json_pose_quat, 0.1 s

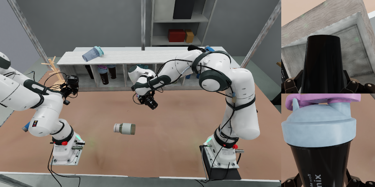R 302 -51 143, 5 -36 -93, 57 -76 32, 77. L 486 636 161, 97 -24 -10, 26 90 35, 77. Camera -441 -3 967, 71 2 -70, 2 -100 -1
{"right": {"position": [0.302, -0.051, 0.143], "rotation": [0.182, 0.937, 0.297, -0.033], "gripper": 0.077}, "left": {"position": [0.486, 0.636, 0.161], "rotation": [0.671, 0.222, 0.706, 0.040], "gripper": 0.077}}

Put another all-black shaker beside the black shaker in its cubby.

{"right": {"position": [0.277, -0.045, 0.119], "rotation": [0.170, 0.948, 0.269, -0.032], "gripper": 0.036}, "left": {"position": [0.484, 0.651, 0.155], "rotation": [0.639, 0.128, 0.758, 0.028], "gripper": 0.037}}
